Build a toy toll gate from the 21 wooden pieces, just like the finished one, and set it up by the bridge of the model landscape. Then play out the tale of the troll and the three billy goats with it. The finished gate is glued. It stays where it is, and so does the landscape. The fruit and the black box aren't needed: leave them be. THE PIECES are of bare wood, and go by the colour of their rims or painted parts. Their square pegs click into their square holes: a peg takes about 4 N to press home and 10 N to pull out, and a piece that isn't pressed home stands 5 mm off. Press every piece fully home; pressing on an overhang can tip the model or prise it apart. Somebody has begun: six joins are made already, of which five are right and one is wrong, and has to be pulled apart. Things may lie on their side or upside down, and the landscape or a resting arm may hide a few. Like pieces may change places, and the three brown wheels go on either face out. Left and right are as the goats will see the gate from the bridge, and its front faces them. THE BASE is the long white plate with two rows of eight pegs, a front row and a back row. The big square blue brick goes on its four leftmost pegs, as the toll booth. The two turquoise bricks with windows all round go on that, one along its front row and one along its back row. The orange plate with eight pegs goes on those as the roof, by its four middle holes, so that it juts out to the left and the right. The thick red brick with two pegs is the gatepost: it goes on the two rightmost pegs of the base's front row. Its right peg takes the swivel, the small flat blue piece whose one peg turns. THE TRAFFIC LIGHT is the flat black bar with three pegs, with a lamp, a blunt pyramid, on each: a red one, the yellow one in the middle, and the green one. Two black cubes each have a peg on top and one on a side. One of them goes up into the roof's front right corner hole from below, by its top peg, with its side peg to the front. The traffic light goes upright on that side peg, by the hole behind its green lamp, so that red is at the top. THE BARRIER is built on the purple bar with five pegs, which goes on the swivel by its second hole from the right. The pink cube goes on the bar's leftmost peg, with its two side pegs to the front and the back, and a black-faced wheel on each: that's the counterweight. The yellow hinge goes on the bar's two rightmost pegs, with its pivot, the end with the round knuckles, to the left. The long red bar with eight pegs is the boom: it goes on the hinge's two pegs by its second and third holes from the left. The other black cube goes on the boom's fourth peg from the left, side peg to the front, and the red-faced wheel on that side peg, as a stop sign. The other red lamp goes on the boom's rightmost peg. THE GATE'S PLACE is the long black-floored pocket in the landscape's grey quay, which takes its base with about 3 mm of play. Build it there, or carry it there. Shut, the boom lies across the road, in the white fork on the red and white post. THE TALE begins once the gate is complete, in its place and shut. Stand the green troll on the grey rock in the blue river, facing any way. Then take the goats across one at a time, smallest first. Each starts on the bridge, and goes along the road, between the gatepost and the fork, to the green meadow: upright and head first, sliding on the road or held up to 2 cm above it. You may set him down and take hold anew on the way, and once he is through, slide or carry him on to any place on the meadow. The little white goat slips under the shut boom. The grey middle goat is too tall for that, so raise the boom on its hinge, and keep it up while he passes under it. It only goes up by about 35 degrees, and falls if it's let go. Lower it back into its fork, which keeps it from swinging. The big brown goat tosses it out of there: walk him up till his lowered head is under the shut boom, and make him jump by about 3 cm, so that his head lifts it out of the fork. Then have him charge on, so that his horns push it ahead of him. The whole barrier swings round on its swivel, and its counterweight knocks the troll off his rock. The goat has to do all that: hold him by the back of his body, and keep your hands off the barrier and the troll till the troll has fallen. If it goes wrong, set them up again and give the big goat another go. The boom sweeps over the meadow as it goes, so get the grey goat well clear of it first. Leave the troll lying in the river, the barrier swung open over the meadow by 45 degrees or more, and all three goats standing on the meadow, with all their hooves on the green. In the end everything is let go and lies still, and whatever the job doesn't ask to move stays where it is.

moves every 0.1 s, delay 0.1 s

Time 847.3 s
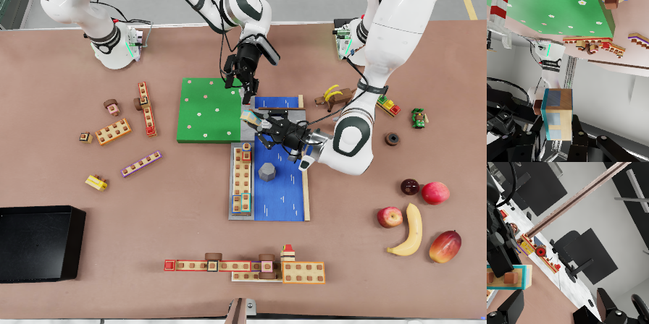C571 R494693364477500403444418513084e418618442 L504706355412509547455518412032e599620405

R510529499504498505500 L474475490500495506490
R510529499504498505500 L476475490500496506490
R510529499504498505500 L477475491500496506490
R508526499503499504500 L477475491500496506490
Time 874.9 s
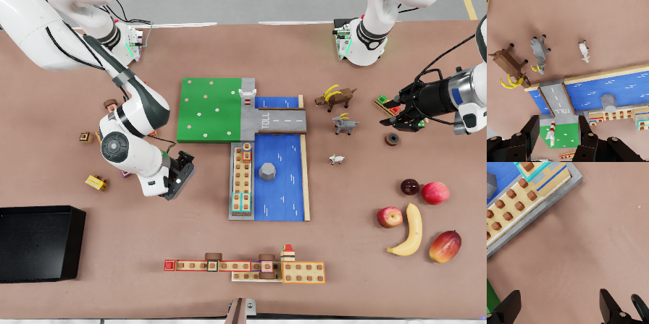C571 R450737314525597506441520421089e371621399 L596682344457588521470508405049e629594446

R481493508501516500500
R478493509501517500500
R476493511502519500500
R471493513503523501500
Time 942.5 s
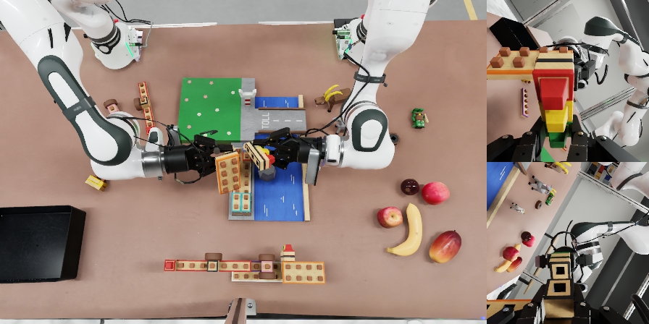C571 R492689318599507513499414552032e374622398 L505694324401507510499415552031e595616411

L503495500
L503496501
L502497502
L501497503
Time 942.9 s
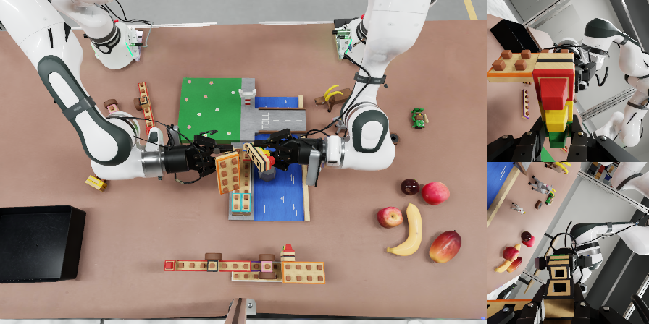C571 R492689318599507513499414552032e374622398 L506694323401507509499415552031e595616411

L501497504
L501497504
L501497503
L502498503
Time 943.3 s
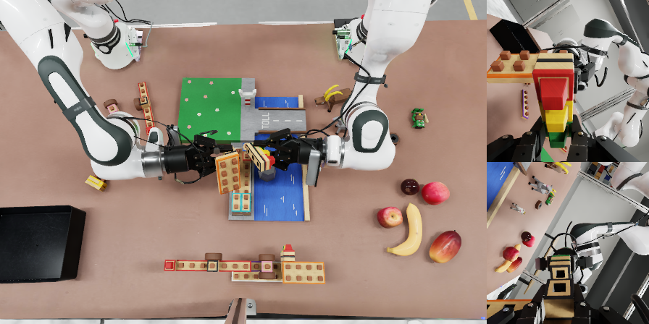C571 R492689318599507513499414552032e374622398 L506693324401507509499415552031e595616411

L502500503
L502501503
L502502503
L501501502
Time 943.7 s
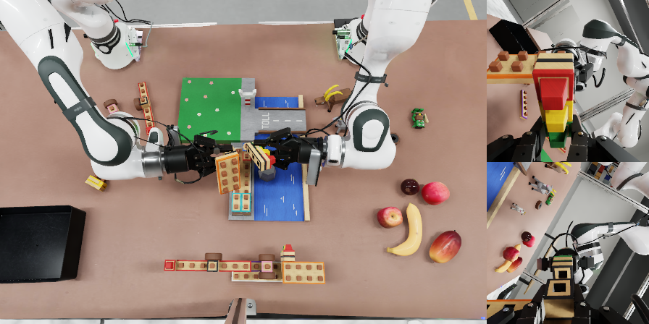C571 R492689318599507513499414551032e374622398 L506693324401507509499414552031e596615411

hold
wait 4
L495501501
L490501501500500500490
L487501500
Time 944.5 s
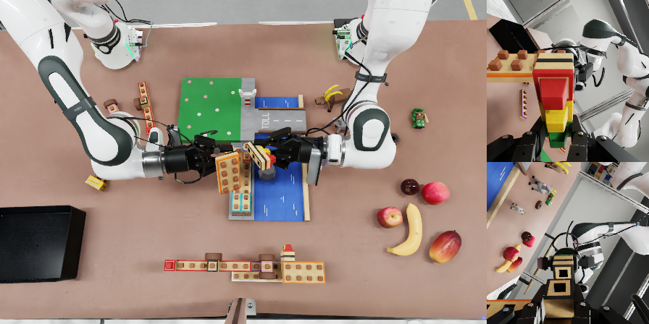C571 R492689318599507513499414551032e374622398 L506693325401506509499414552031e596615411

L488501499
L489499496
L488498493
L488497491
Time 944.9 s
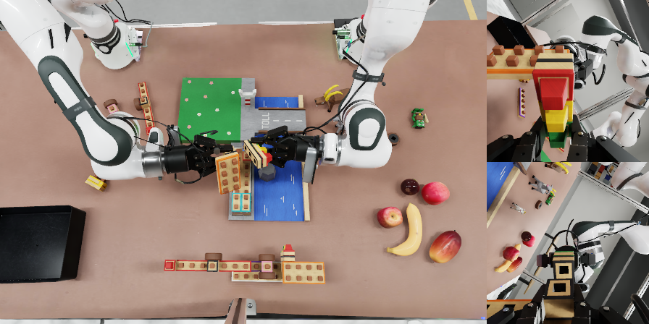C571 R492689318599507513499414552032e374622398 L503693326401507510499414551031e595615412

L487498491
L486498490
L488499491
L490500491
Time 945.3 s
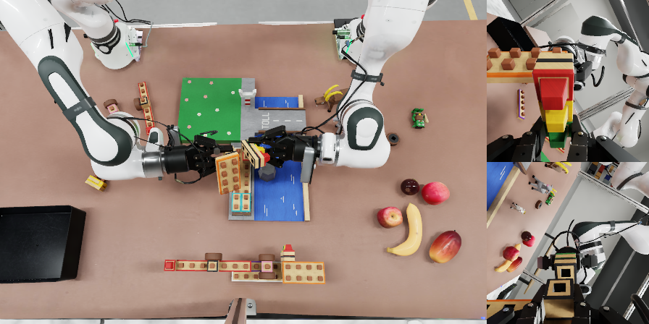C571 R492689318599507513499414552032e374622398 L502692325401507510499415552031e595615412

L492501491
L493502491
L493502492
L493502492
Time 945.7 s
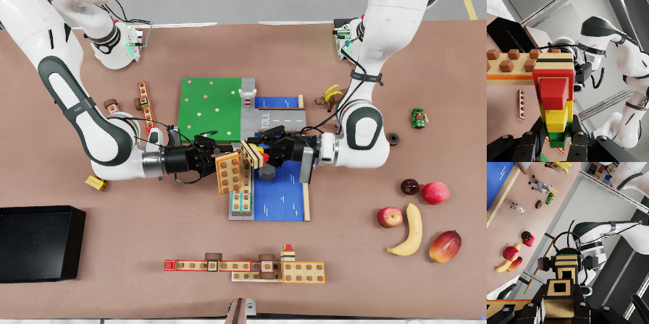C571 R492689318599507513499414552032e374622398 L501691325401507510499415552031e595615412

L494504494
L496505495
L499504497
L501502498
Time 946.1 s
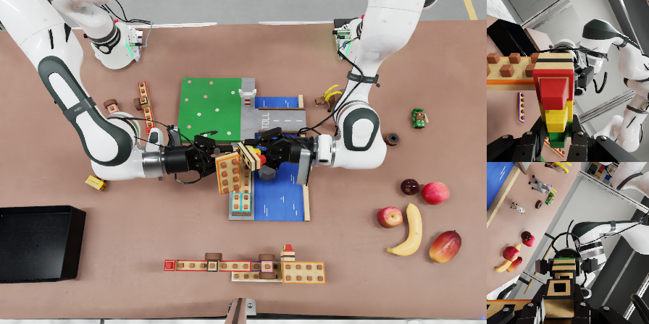C571 R492689318599507513499414552032e374622398 L499692324401507509499414552031e594616411

L502499499
L502497501
L501497502
L501498503
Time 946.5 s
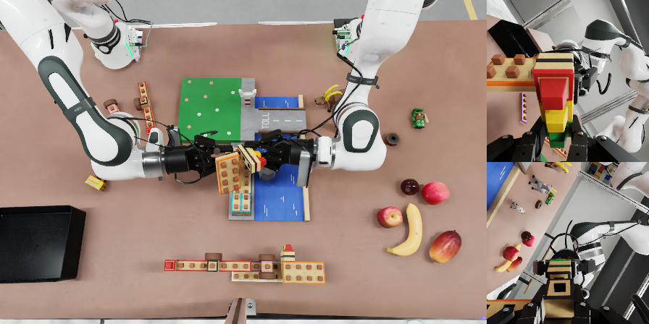C571 R492689318599507513499414552032e374622398 L499693322401507508498414552031e593617411

L501498503
L501498503
L501498502
L501499502
L501499502
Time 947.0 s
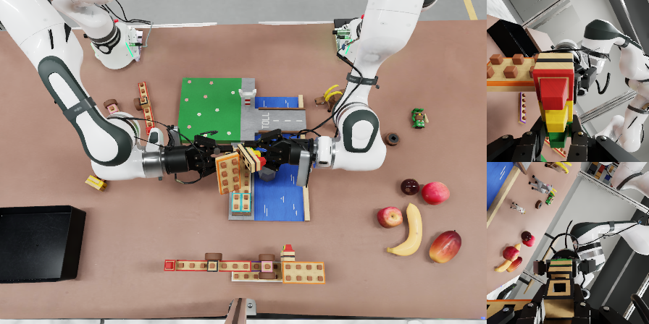C571 R492689318599507513499414552032e374622398 L499692323401507509499414552031e593617411

L501499502
L501499500
L501499499
L500499499
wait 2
L499499499
hold
L498499499
L498499499
L498499499
L498499499
L498499499
L498499499
L498500499
L498500499
L498501499
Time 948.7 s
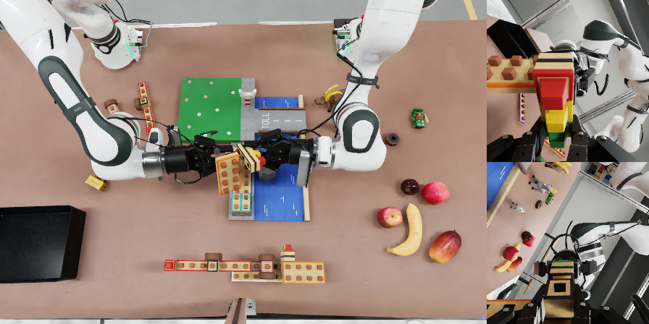C571 R492689318599507513499414552032e374622398 L499692323401507509499414552031e593617411

L498501499
L498501499
L497501499
L496501498
L495500498
L495500498
R503500503 L494498497
R506501506 L492497497
R506502507500499500490 L492497497500499501490
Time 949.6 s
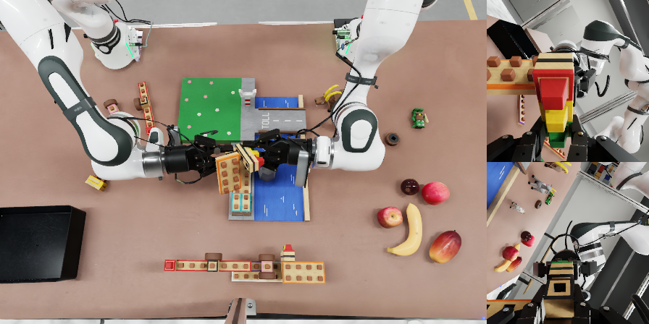C571 R492689318599506513499414552032e374622398 L498691322401507509499414552031e593617411

R507503508 L492497497
R509503509 L491496497
R510503511500498500490 L490495497
R511504511 L490495497
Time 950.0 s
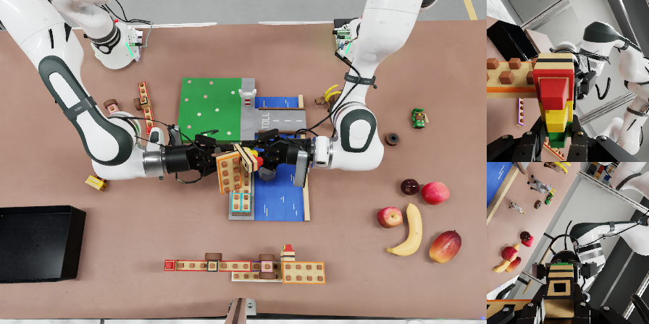C571 R493689319599506513498415552032e374622398 L497691322401506508499414551032e593617411

R512504512 L490495497
R509504510 L492496497
R507504508 L494497497
R505503506 L496499498
R503503504500499501490 L497500498
R501503502 L499501498
R500502501500500501490 L500501499
R500502501 L500501499
R500502501 L500501499
R500502501 L500501499
R500502501 L500501499
R500502501 L500501499
R500502501
R500502501
R500502501
R500502502
R500502502
R500502502
R500502502
R500501502
R500501502 L500500499499500499517
R500501502 L500500499499500499517
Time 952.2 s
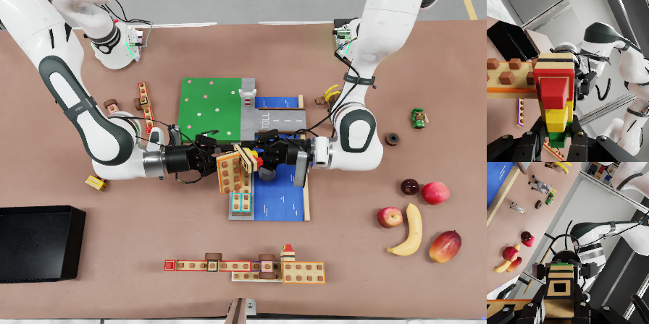C571 R493689318599507513499415552032e374622398 L497691322400506508499414551032e593617411

R500501502 L500500499499500499517
L500500500499500499510
R499497498 L501502501
R498495496 L502503502
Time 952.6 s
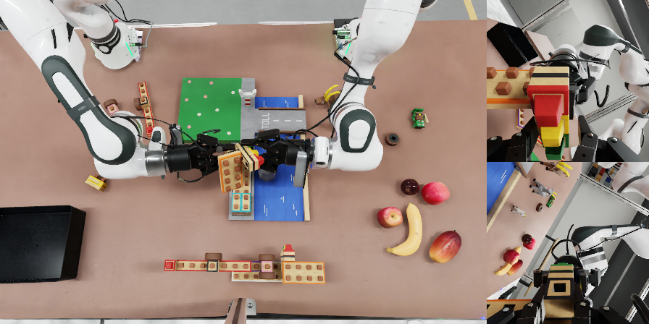C571 R494690320599508514499414552032e374622398 L497691321400506508499414552048e593617411

R497495496 L502502502
R498495497 L502502502
R499494497 L502502503
R499494498 L502502503
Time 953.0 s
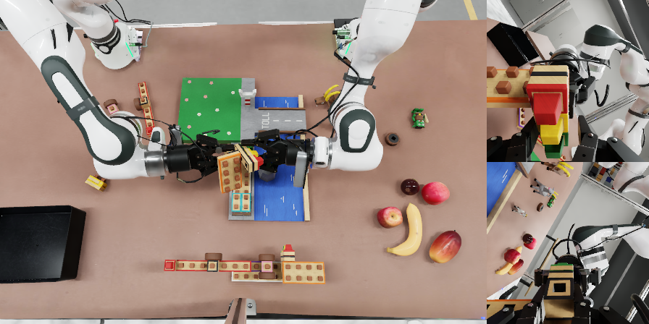C571 R493691319599508514500415552032e374622398 L497691321400506507499414552048e593617411

R499495499 L502502503
R499497499 L513501502
R500498500 L525500500
L535498500
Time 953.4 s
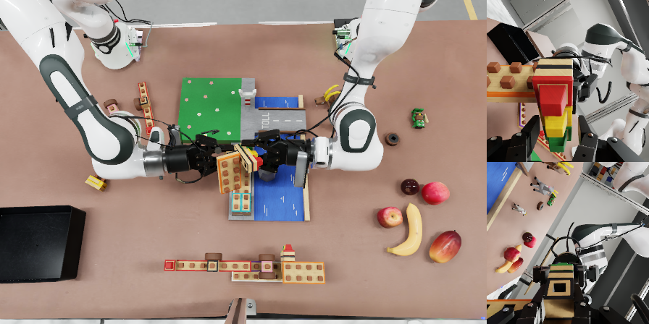C571 R493690319599508513500415553032e374622399 L498692321400507507498415552048e593617411

L542494502
L544490506499503500500
L543487509498504500500
R501502516499498498490 L533485512492506497500
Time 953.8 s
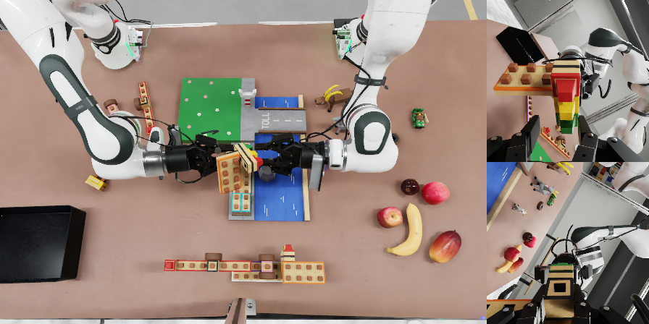C571 R493690319599508513500415553032e374621399 L508692319400508506497415553048e596616410

R502506530497495498490 L524484515487507495500
R501507530497496498490 L513486515488506495500
R499509537495494498490 L507487515487507495500
R498509542493493498490 L505490515486507493500
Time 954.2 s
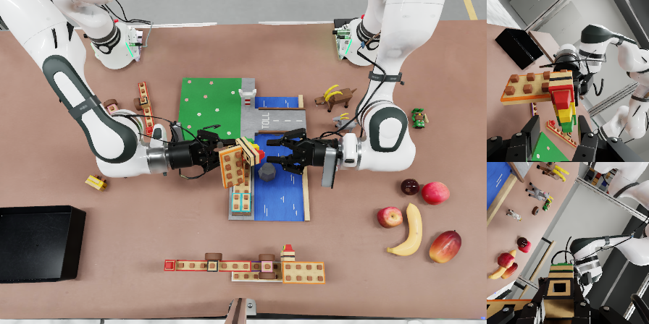C571 R494691325598506517496415553032e374621399 L515689320401512509496421562048e599613412

R497508544492493498490 L503493514486507493500
R497510549491492498490 L502493513485508492500
R497511552491491498490 L501492512484508492500
R496510549491491498490 L501493510485508492500
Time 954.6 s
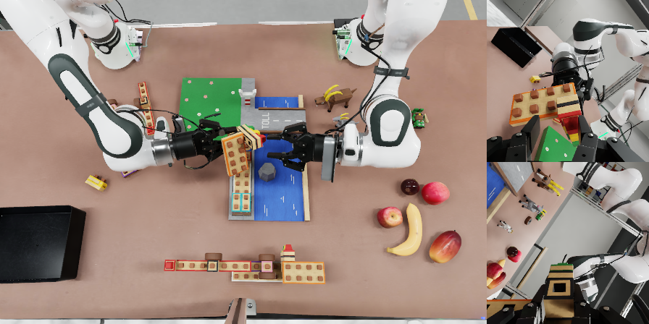C571 R495693336597504524489419557032e374620400 L515687323403519513496432573048e600611415

R496511550491491498490 L500492509483509491536
R495511551491490498490 L499491509481510491536
R495509541492492499490 L499493507485509492535
R495509540493493499490 L498492507484510492522
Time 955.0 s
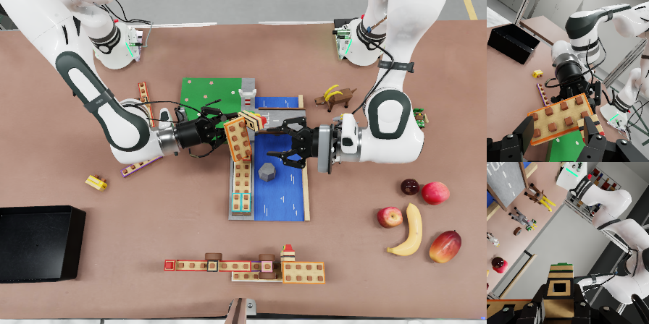C571 R496696349595502532481423561032e374618402 L514685326405528517498445584068e601608418

R494509540493493499490 L499493507482512491511
R494507532494494499490 L498494507479514491500
R494505523495496500490 L497492507478515491500
R494503513496497501490 L497493507478516491500
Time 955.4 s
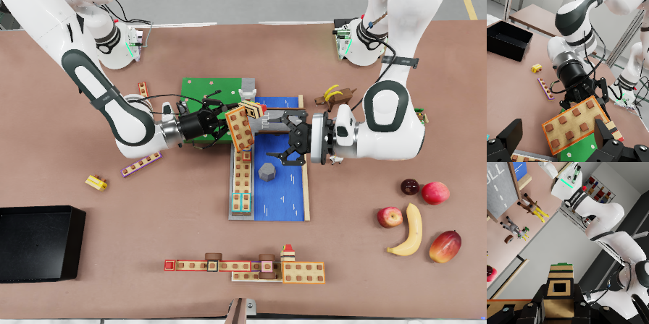C571 R496698358593501536477425562032e374617403 L513683328410538521505461592084e601607420

R494501509496498501490 L497493508478516491500
R494501507496498501490 L497494508479517491500
R494501507496498501490 L497495508479518491500
R495501507497498501490 L497496507480518491500
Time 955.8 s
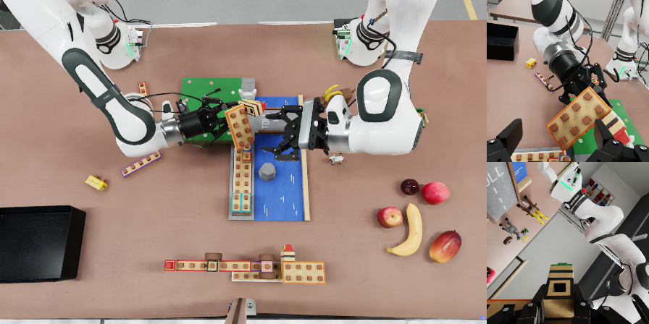C571 R496698359593502537477426563032e374617403 L511682331417549525518481597084e600606422

R496501505 L496497506480519491500
R498500503 L496499506481519491500
L496501506481520492500
L496504506482521492500
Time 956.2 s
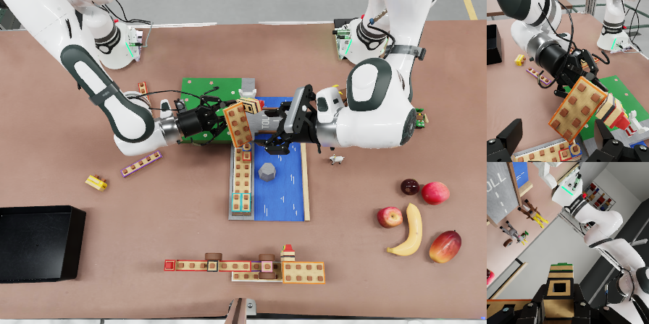C571 R494698361592504538476427565032e374616404 L508680334426560529536499593084e599606423

L496507505483522492500
L495510504484522492500
L495513503484523492500
L495516502485524491500
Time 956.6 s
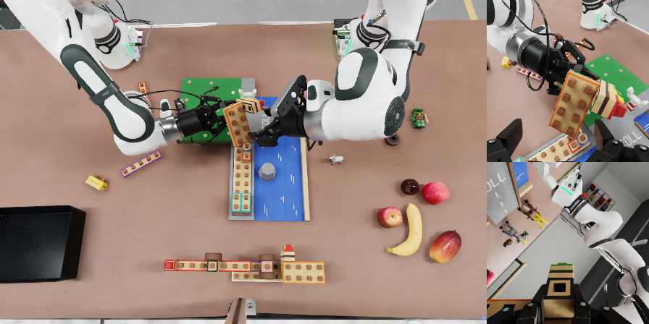C571 R494698361592504538476427565032e374615404 L507681337435569531554513583084e597607423

L496517502486524491500
L496517501488524492500
L497517501489523492500
L497517500492517493500
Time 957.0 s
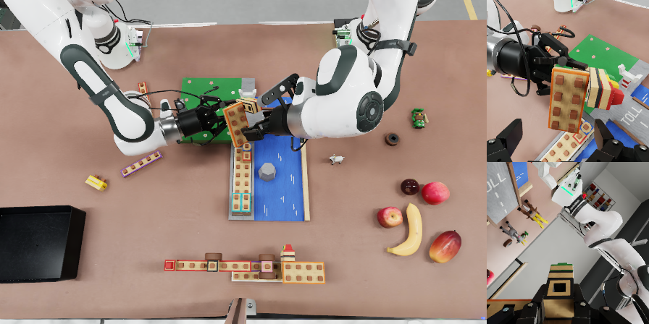C571 R494698361592504538476427565032e374615404 L504684339446577534572521566084e593609422

L498516500495511494500
L499515500498506495500
L501513500499504496500
L501512500499503496500
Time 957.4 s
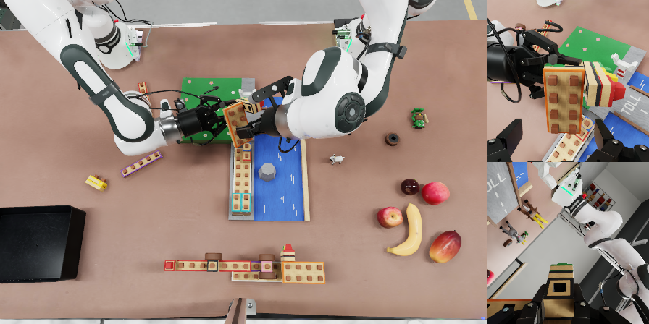C571 R494698361592504538476427565032e374615404 L502688340452580535579523557084e590612421

L501512500499503496500
L500512500499503496500
L501511499499502496500
L502509497499502497500
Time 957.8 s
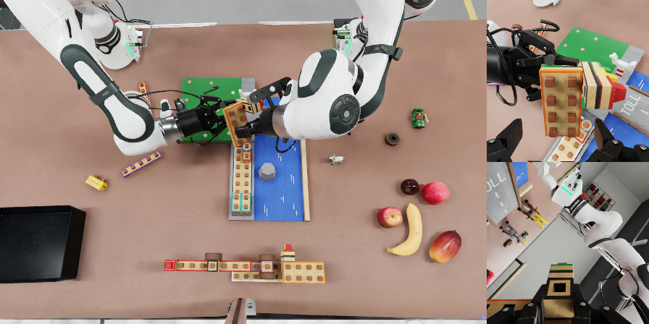C571 R494698361592504538476427565032e374615404 L501690341453580536580522555084e589612421

L503507496499501497500
L503506495499501497500
L503505495499501497500
L503505495499501497500
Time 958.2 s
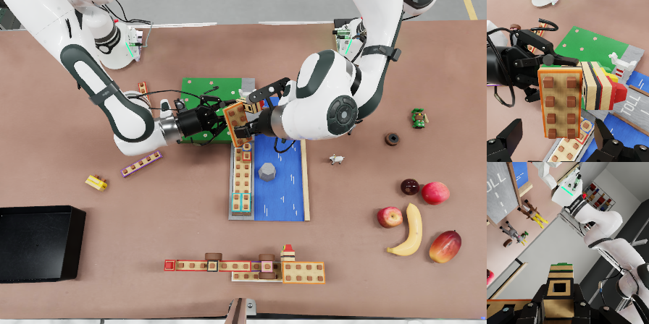C571 R494698361592504538476427565032e374615404 L501691342454581536581522555084e589613420

L502504495499501497500
L501503496
L501501497
L501500498
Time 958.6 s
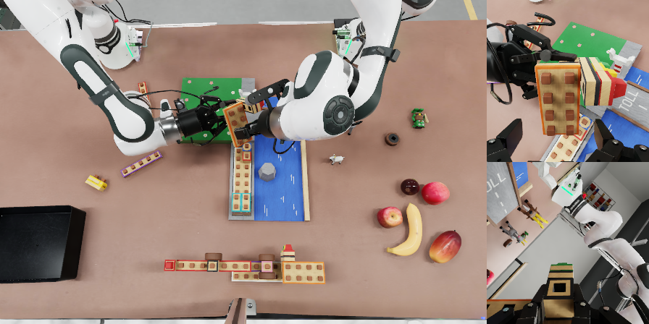C571 R494698361592504538476427565032e374615404 L501692341456582536582521553084e588613420

hold
L501499501
L501498502
L501499503
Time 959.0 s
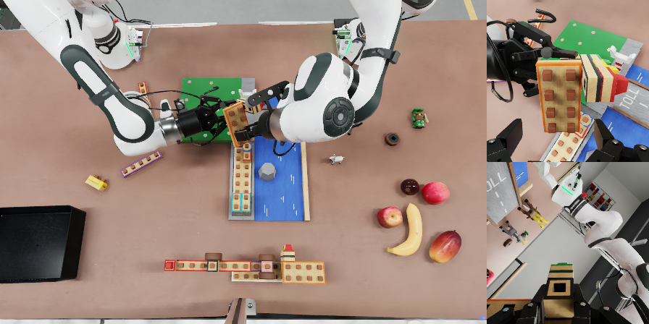C571 R494698361592504538476427565032e374616404 L502692340456582535582521553084e588614419

L501499503
L501499503
L500499502
hold
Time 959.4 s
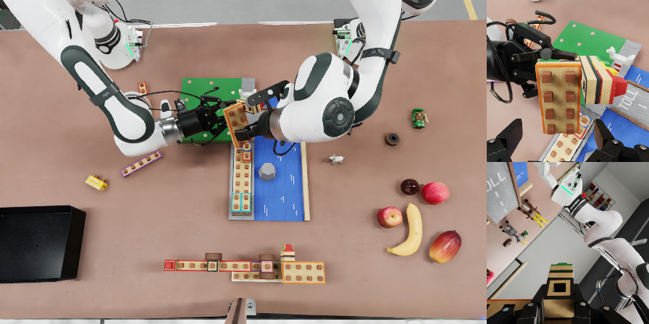C571 R494698360592503538476427564032e374616404 L502692340456582536582520554084e588614419

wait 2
L496505504
L492511507500499501500
L488517510
L486522510
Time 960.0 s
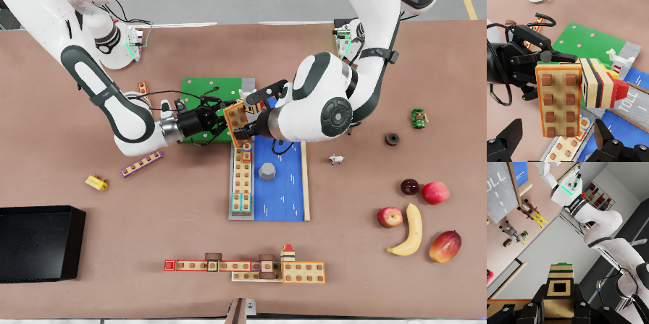C571 R494698361592503538476427564032e374616404 L501693341456582537582520553084e588614419

L488520508
L489518506
L491516505
L491514504
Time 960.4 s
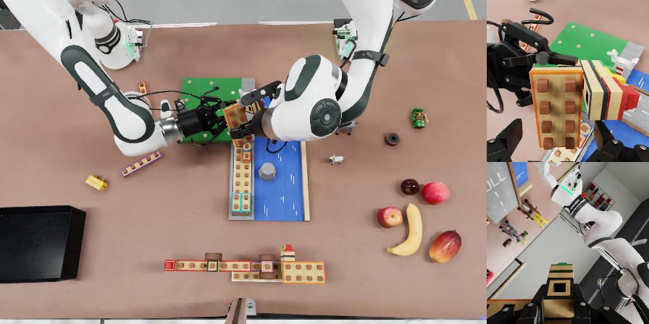C571 R494698361592503538476427564032e374616404 L498698344457582537582519553084e587614420

L492513504
L491513504
L492510502500498502500
L492510502500498502500
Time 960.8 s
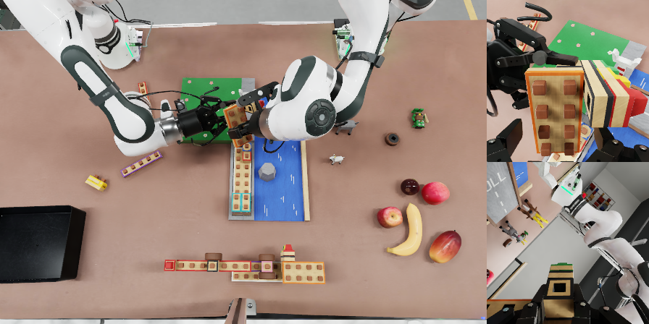C571 R494698361592503538476427564032e374616404 L497700345457582537583519553084e586615420

L492510502500498503500
L492510502499498503500
L492508501499498503500
L493506501499498503500
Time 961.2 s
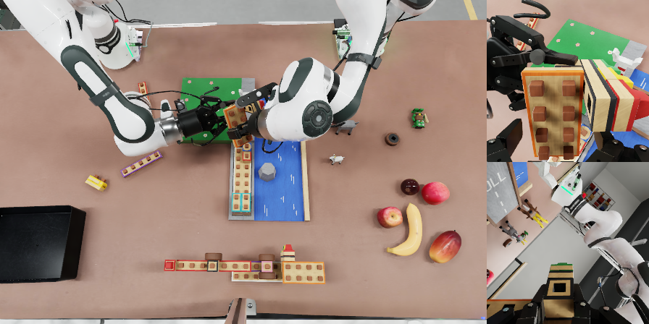C571 R494698361592503538476427564032e374616404 L496702346458583537583518553084e585615420

L493504500499498503500
L494504500499498503500
L494504500500498503500
L495503501500498503500
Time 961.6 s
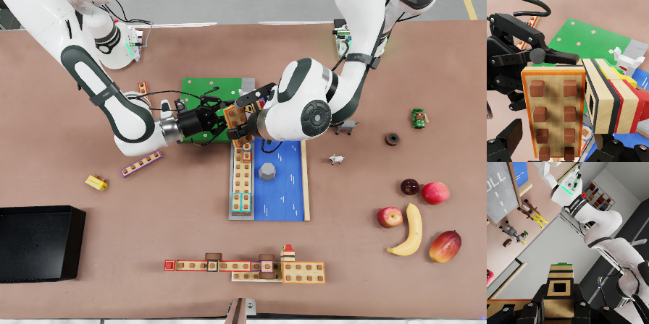C571 R494698361592503538476427564032e374616404 L496703346457583537582519554084e585615420

L496501501
hold
hold
L501498500
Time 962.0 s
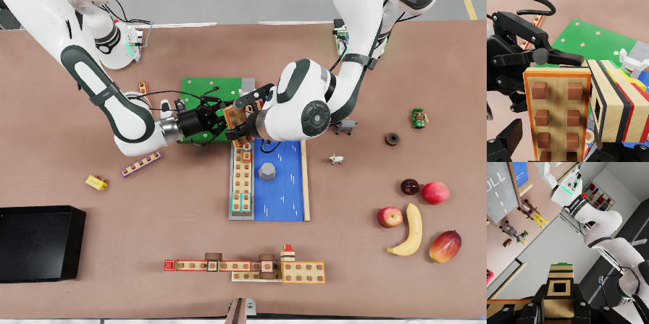C571 R494698361592503538476427564032e374616404 L494704346455582536581520556084e585615421

L502498500
L501498501
L501498501
L501498502
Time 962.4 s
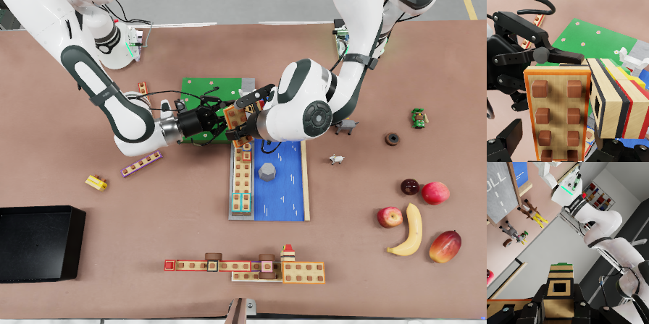C571 R494698361592503538476427564032e374616404 L494704346455582536581521555084e585615421

L501498502
L501499502
L501499502
hold
L500499501500500500460
L500500500500500500460
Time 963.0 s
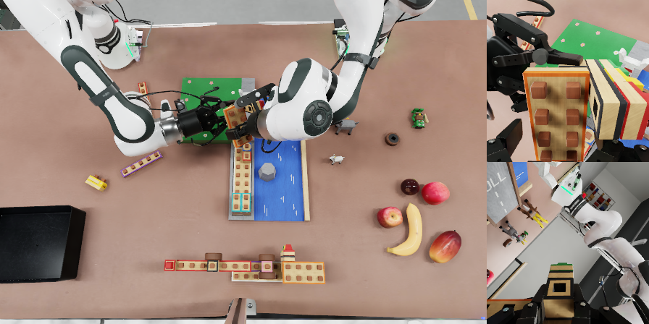C571 R494698361592503538476427564032e374616404 L494703346455582536581521555084e585615421

L500500500500500500460
L500500500500500500460
L500501500500500500460
L500501500500500500460
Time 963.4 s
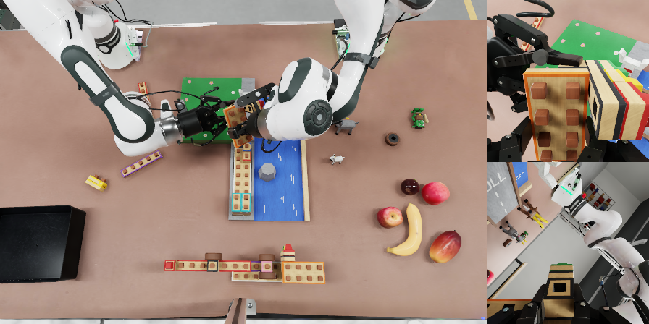C571 R494698361592503538476427564032e374616404 L494703346455582536581521555063e585614421

L500501500500500500460
hold
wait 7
R500500500500501500516
R500500500500501500516
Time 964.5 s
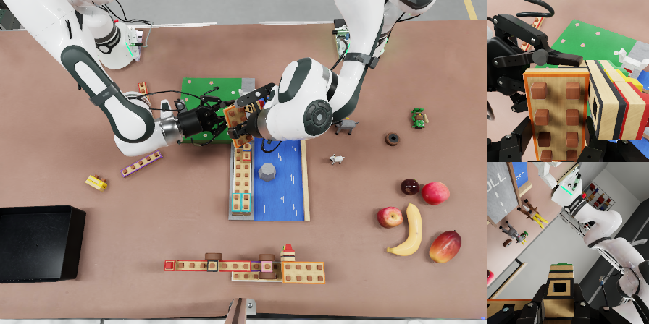C571 R494698361592503538476427564032e374616404 L494703346455582536581521555063e585614421

R500500500500501500516
R500500500500501500510
L498497498
L497496498
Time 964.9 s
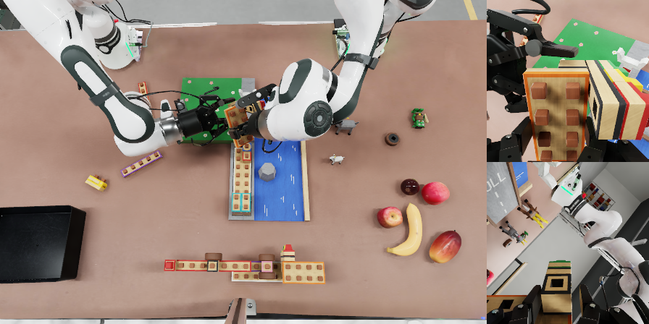C571 R494698361592503538476427564047e374616404 L495705347455582536581520555063e585614421

L497495498
L498496498
L498496498
L499497498
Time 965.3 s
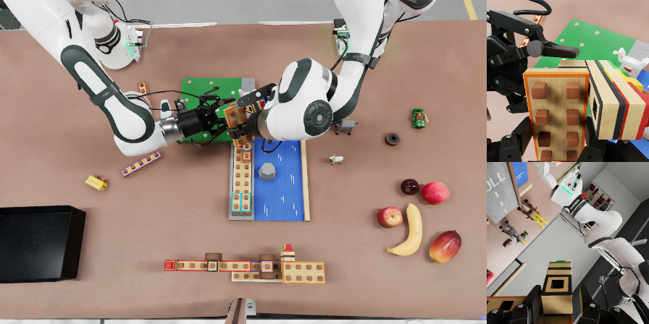C571 R494698361592503538476427564047e374616404 L495704346455582536581521555063e585614421

hold
R490500496
R480500492
R470499488
